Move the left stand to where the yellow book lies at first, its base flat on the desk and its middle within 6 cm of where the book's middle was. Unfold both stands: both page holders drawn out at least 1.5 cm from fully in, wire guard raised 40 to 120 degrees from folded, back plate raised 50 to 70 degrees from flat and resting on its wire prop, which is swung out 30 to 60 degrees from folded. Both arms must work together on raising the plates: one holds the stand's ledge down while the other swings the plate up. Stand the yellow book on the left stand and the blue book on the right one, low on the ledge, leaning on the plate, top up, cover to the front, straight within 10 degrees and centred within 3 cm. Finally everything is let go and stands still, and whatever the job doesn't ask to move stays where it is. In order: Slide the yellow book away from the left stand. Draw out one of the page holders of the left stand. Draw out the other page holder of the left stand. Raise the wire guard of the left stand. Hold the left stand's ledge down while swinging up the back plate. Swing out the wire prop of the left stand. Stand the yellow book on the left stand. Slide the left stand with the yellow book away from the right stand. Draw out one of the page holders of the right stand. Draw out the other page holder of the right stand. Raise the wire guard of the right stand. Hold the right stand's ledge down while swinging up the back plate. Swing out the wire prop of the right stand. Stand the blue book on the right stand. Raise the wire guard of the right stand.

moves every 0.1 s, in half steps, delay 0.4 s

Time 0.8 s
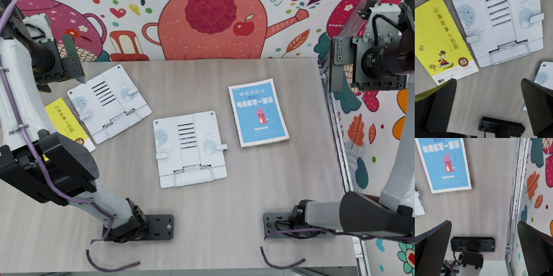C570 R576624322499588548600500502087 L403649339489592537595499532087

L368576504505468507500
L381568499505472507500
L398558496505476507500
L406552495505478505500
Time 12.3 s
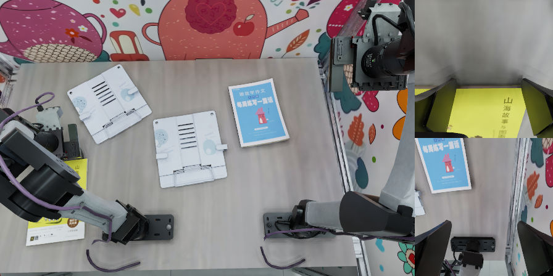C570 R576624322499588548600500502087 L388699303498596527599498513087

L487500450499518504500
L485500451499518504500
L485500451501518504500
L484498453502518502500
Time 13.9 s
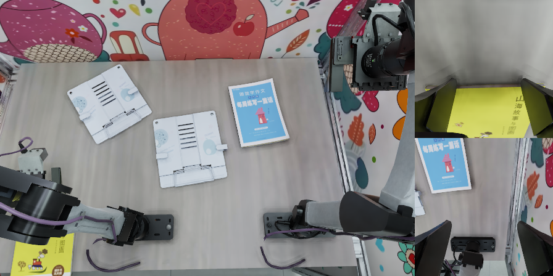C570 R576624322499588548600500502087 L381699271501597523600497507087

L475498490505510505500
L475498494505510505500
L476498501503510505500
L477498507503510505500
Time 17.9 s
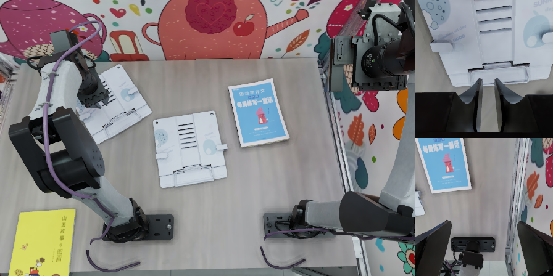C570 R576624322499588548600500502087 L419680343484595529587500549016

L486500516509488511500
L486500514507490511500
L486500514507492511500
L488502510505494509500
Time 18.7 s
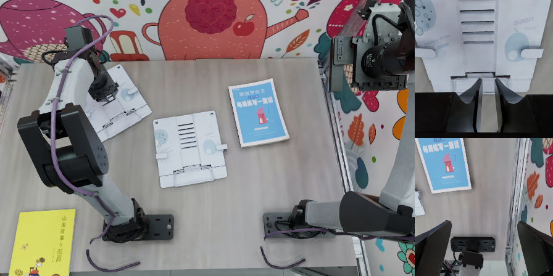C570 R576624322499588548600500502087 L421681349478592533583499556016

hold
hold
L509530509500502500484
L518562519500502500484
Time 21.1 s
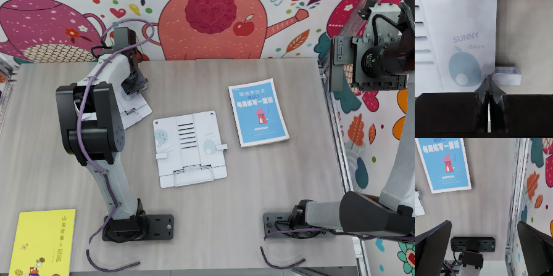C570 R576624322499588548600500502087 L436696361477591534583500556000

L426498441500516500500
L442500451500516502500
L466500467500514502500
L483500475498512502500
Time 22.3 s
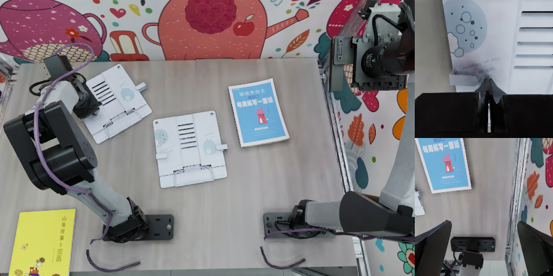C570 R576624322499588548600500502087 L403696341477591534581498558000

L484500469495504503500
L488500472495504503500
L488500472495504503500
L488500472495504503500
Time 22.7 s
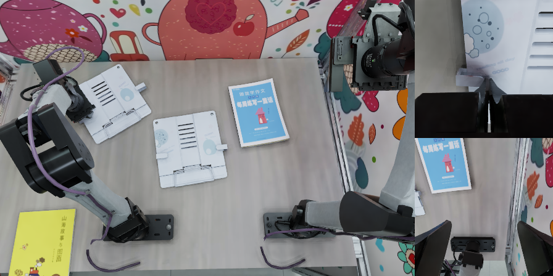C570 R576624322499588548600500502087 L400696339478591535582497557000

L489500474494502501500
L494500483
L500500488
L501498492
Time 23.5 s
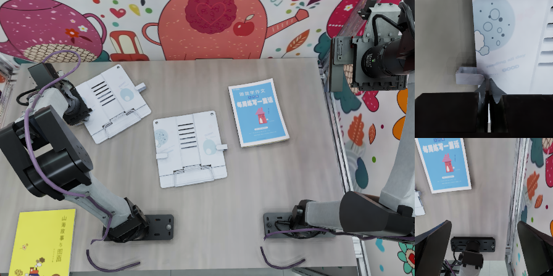C570 R576624322499588548600500502087 L398696337478591535584499555000

hold
hold
hold
L501498504
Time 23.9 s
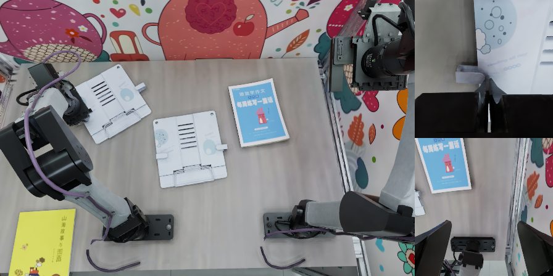C570 R576624322499588548600500502087 L398696336478591534583500555000

L501498504
L501498504
L516468512501492494518
L534438519500482488518
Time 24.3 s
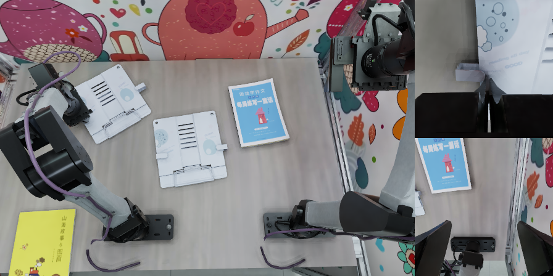C570 R576624322499588548600500502087 L398696335478592533583500555000

L549438523497456475514
L562448533499436465500
L573468525492418456500
L577490515485408451500
L577506511476402452500
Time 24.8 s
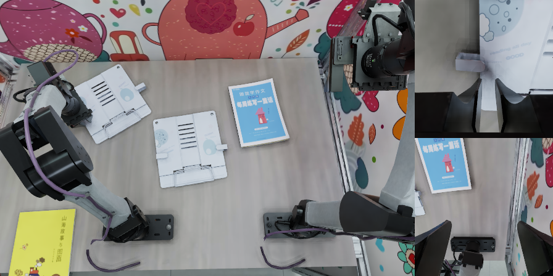C570 R576624322499588548600500502087 L400692334480594527578499562018

L581512510472398454500
L579508511469396459500
L575506513467394463500
L569508512464394469500
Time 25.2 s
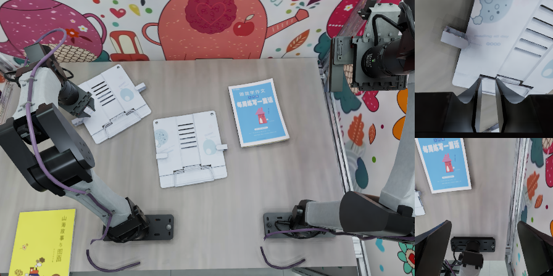C570 R576624322499588548600500502087 L408686336488598515546492589018

L566510507460392472500
L560512504463408479500
L556512504468424483500
L550510503472438486500
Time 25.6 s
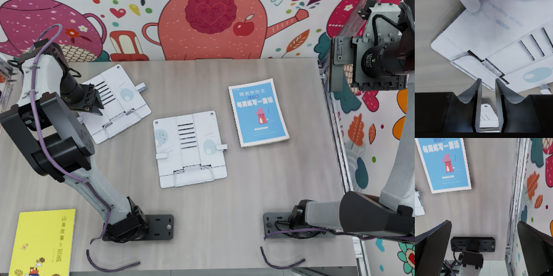C570 R576624322499588548600500502087 L415685337499600496497504600018

L546510506476446486500
L537510507482462487500
L531512506488476488500
L529510506491486489500
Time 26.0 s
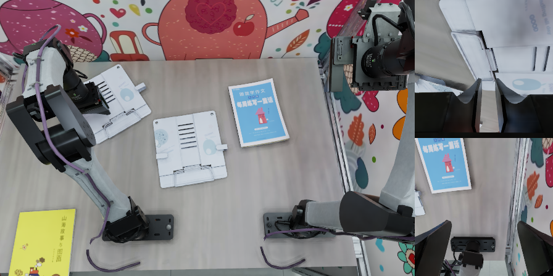C570 R576624322499588548600500502087 L420686336507598482459519589018

L529510510495492489500
L527512512497494490500
L527512512498496488500
L523510509497498490500
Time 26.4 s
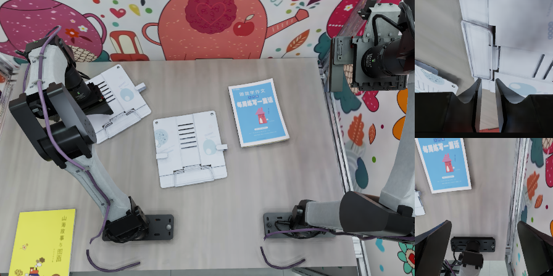C570 R576624322499588548600500502087 L421686336510597477447525581018

L515506506499498494500
L508500503
hold
hold
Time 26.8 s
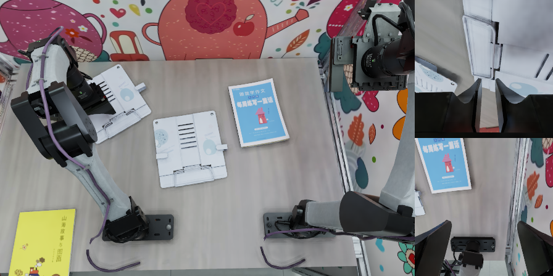C570 R576624322499588548600500502087 L424687337514596476446528580018

hold
hold
L500516500
L500530500
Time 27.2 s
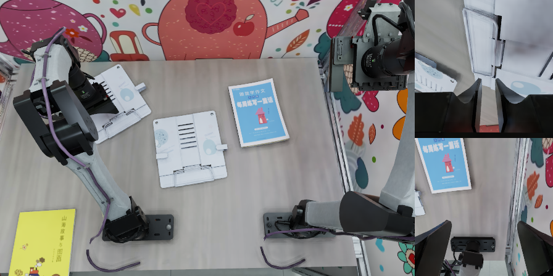C570 R576624322499588548600500502087 L425687337516596476446529579018

L500542500
L500550502
L499546506
L499542508
L499538508
L499538504
L499534504
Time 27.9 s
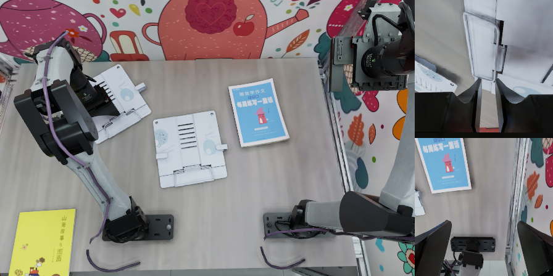C570 R576624322499588548600500502087 L425691337517595475446530579018

L499534504
L499536504
L499532504
L500528502
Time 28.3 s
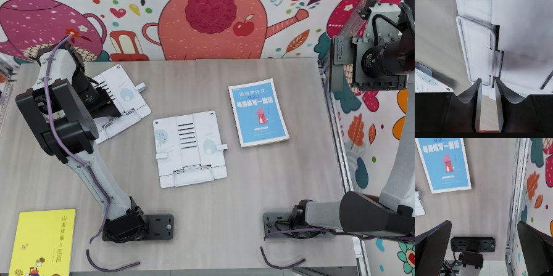C570 R576624322499588548600500502087 L425693337516595475446530579018

L497522504
L500520502
L500520502
L500520502
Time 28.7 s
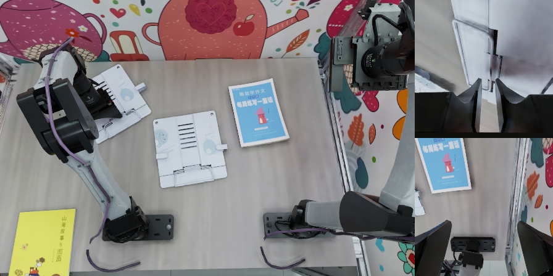C570 R576624322499588548600500502087 L425695337516596475446529579018

L500516502
L498510502
L498506502
L498506502
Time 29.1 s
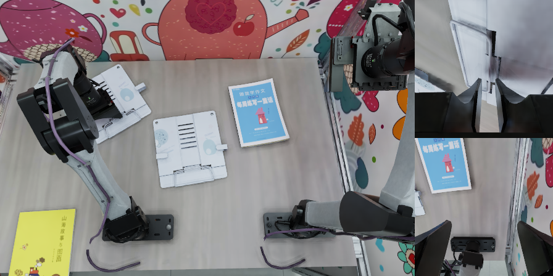C570 R576624322499588548600500502087 L425696337516596476446529579018

L498506502
L498506502
L498506502
L498506502
L498506502
L498506502
L498506502
L498506502
L500506502502500500482
L498506502502500500482
L500504498500500500493
hold
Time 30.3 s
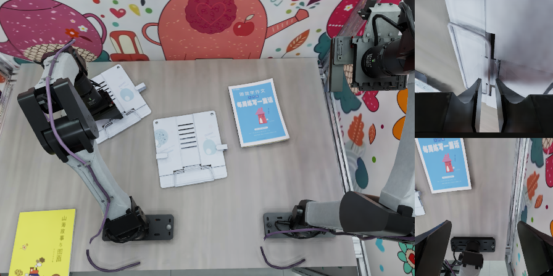C570 R576624322499588548600500502087 L425697337516596476446529579018

hold
hold
hold
hold
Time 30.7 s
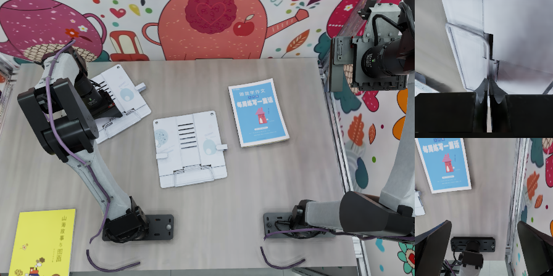C570 R576624322499588548600500502087 L425697338516596477446528579002

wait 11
L498498498511500508499
L500492498522500515499
L500486498531500523499
L503480496533500525499
L497482493524504519500
L489482490512506514500
L478482487505508511500
L471482480503512508500
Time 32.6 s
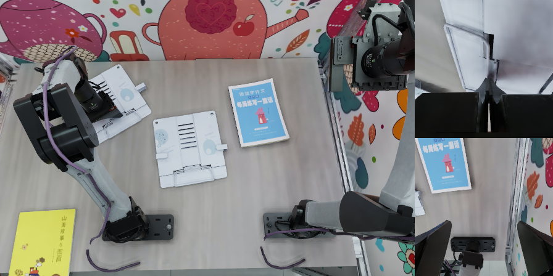C570 R576624322499588548600500502087 L426697337509599491443513581000

L464482471503518508500
L457482460501522508500
L450482451499526508500
L449482446497530510500
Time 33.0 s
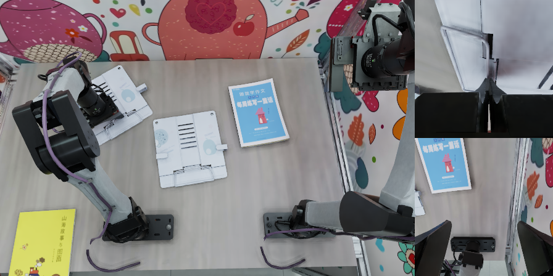C570 R576624322499588548600500502087 L427697337507600496445507583000

L450482442497536510500
L450482440494538511500
L450482438494540511500
L451480445496542512500
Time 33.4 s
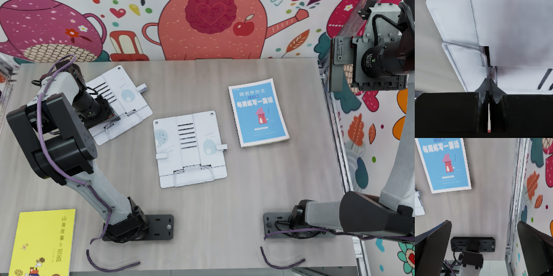C570 R576624322499588548600500502087 L423697334507600499452505588000

L454472453501542510500
L456470457503542508500
L460470466503532508500
L458470466501530510500
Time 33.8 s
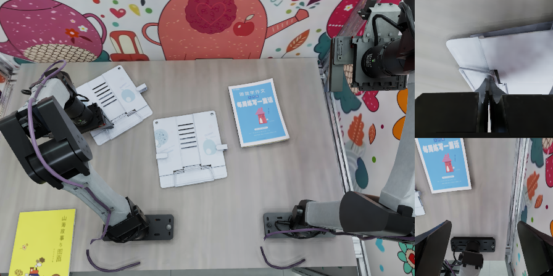C570 R576624322499588548600500502087 L417699326506600495467506594000

L460470468500528512500
L460470468500526512500
L460472468500524512500
L460472468500522512500
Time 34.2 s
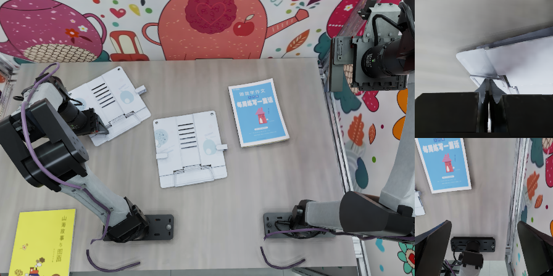C570 R576624322499588548600500502087 L415699323507600496482505598000

L460472468500522512500
L463472473500516512500
L467472479500514512500
L470470484503516510500
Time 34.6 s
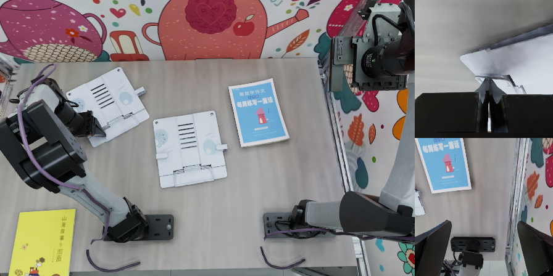C570 R576624322499588548600500502087 L413698321507600496491505600000

L473468488503514510500
L475468490503510510500
L477468493503506510500
L478468495505504511500
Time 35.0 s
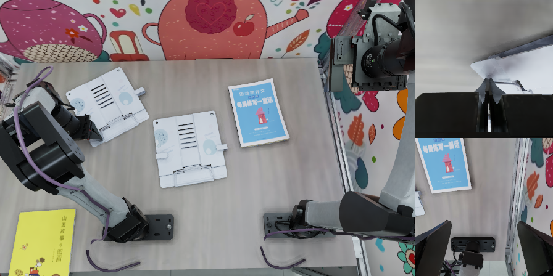C570 R576624322499588548600500502087 L411699317506600494499506600000

L478468495505504511500
L478468495505504509500
L480472495503502508500
L486478496501502506500
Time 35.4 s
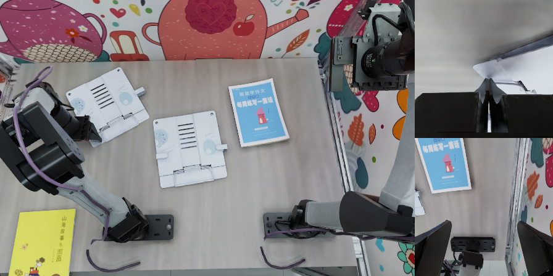C570 R576624322499588548600500502087 L410699317505600494501506600000

L494486499
L498492500
L500492502
L499494504
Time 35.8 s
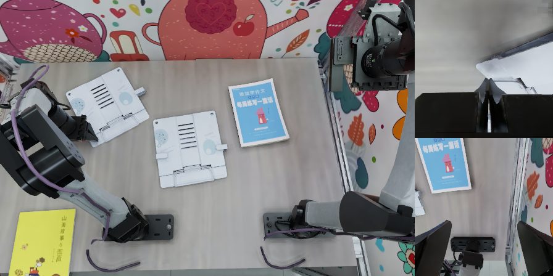C570 R576624322499588548600500502087 L408696316501600496502504600000

L499496504
hold
hold
hold
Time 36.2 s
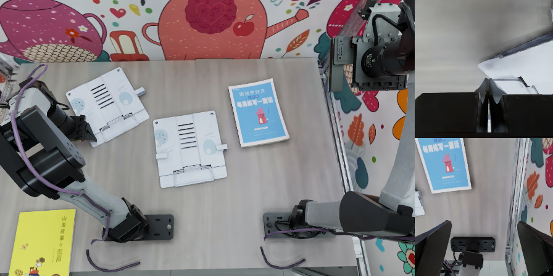C570 R576624322499588548600500502087 L407695316501600495503505600000

L516478516500492500514
L532456533500486500514
L546460549498466500511
L557474556494450497500
L561494551491434495500
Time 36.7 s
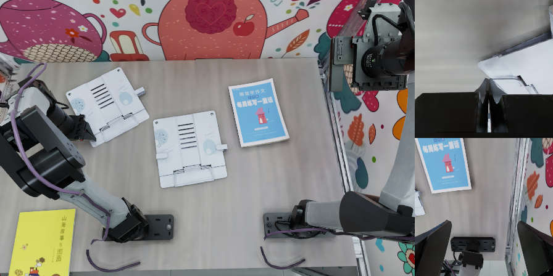C570 R576624322499588548600500502087 L407695316501600495503505600001

L560504549489426492500
L562514549487422492500
L563522553485422490500
L548528535488440488500
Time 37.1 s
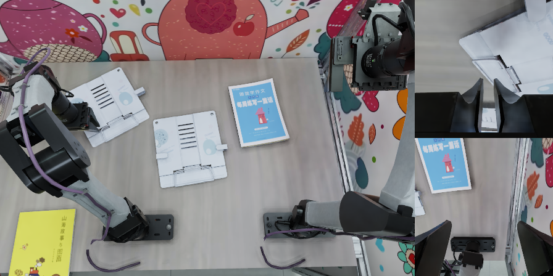C570 R576624322499588548600500502087 L413688325500600496487504599014

L530528516488460488500
L518526503489474490500
L514526500491484491500
L514526500493488491500
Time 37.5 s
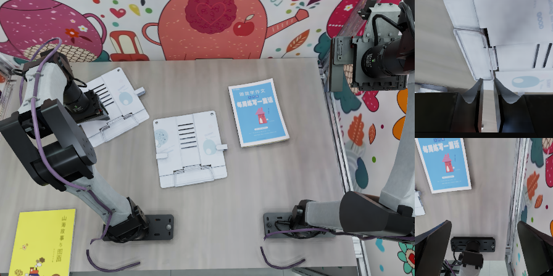C570 R576624322499588548600500502087 L421686333500600494457505590014

L512526498493492491500
L512524498493494491500
L510516497495498493500
L508506497
